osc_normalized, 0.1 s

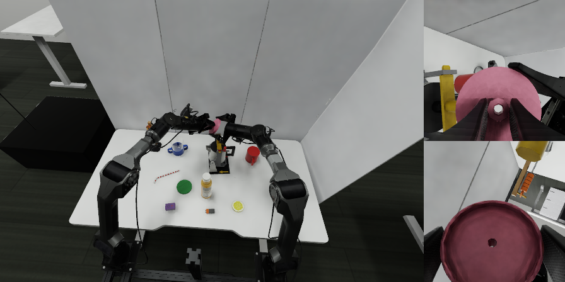R 495 -33 295, 46 81 -37, -86 30 -42, 80. L 493 -9 307, 46 -75 -47, -1 -54 84, 19. Camera -116 -43 938, 63 3 -77, 8 -100 3

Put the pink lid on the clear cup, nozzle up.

[0.000, 0.000, 0.000, 0.000, 0.000, 0.000, -0.34, 0.000, 0.000, 0.000, 0.000, 0.000, 0.000, 0.96]
